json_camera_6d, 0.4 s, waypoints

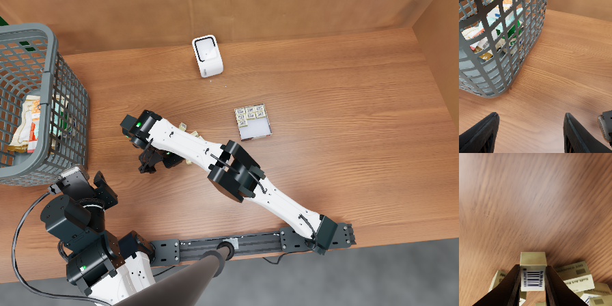R -172 10 843, 11 26 96, -50 -82 28, 19. L -352 71 646, -39 -57 72, 89 -44 13, 51. Camera 824, -1 -32 -95
{"right": {"position": [-0.172, 0.010, 0.843], "rotation": [-0.859, 0.511, -0.036, -0.500, -0.820, 0.278], "gripper": 0.019}, "left": {"position": [-0.352, 0.071, 0.646], "rotation": [-0.246, -0.695, -0.676, 0.886, -0.444, 0.135], "gripper": 0.051}}

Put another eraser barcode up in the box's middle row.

{"right": {"position": [-0.160, -0.011, 0.812], "rotation": [-0.858, 0.514, -0.029, -0.501, -0.821, 0.272], "gripper": 0.013}, "left": {"position": [-0.336, 0.068, 0.657], "rotation": [-0.520, -0.646, -0.559, 0.806, -0.587, -0.072], "gripper": 0.052}}
